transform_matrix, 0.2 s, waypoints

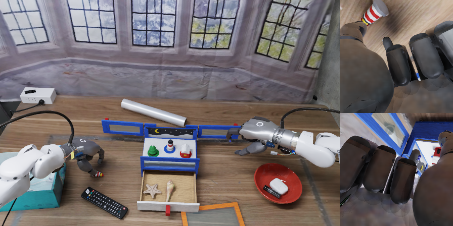R 606 -216 152, 23 34 -91, -80 -47 -37, 34, tips -50 -139 237, -46 -183 236, -17 -140 136, 2 -141 135, 18 -144 125. L 578 271 51, 1 0 -100, 99 -10 1, 32, tips -60 144 228, -60 186 228, -28 144 137, -6 148 132, 11 151 128. Camera -40 31 918, 72 -2 -69, 0 -100 3
right matrix: 0.552 -0.802 0.227 0.606 -0.817 -0.468 0.336 -0.216 -0.164 -0.371 -0.914 0.152; gripper: 0.034; thumb: -0.050 -0.139 0.237; index: -0.046 -0.183 0.236; middle: -0.017 -0.140 0.136; ring: 0.002 -0.141 0.135; little: 0.018 -0.144 0.125
left matrix: 0.105 0.994 0.010 0.578 0.994 -0.105 -0.002 0.271 -0.001 0.010 -1.000 0.051; gripper: 0.032; thumb: -0.060 0.144 0.228; index: -0.060 0.186 0.228; middle: -0.028 0.144 0.137; ring: -0.006 0.148 0.132; little: 0.011 0.151 0.128

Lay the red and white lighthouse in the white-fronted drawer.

right matrix: 0.556 -0.799 0.227 0.606 -0.815 -0.471 0.338 -0.215 -0.163 -0.373 -0.913 0.152; gripper: 0.036; thumb: -0.049 -0.139 0.236; index: -0.045 -0.182 0.236
left matrix: 0.109 0.994 0.008 0.576 0.994 -0.109 0.005 0.269 0.005 0.008 -1.000 0.033; gripper: 0.031; little: 0.011 0.152 0.128
